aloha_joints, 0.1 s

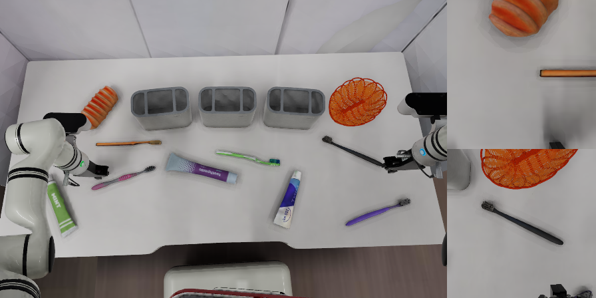R joints 33 96 -66 -71 -153 -110 173, 331 -396 127, 0 0 -100, -1 -100 0, 0. L joints -35 -105 73 44 157 81 -169, 353 360 7, 1 0 -100, -2 -100 0, 0. Camera 151 21 877, 30 -1 -95, -2 -100 1
[-0.618, -1.833, 1.266, 0.771, 2.734, 1.412, -2.946, 0.00, 0.570, 1.682, -1.154, -1.235, -2.679, -1.928, 3.027, 0.00]

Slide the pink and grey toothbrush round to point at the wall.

[-0.598, -1.848, 1.270, 0.818, 2.741, 1.434, -2.959, 0.00, 0.570, 1.682, -1.154, -1.235, -2.679, -1.928, 3.027, 0.00]
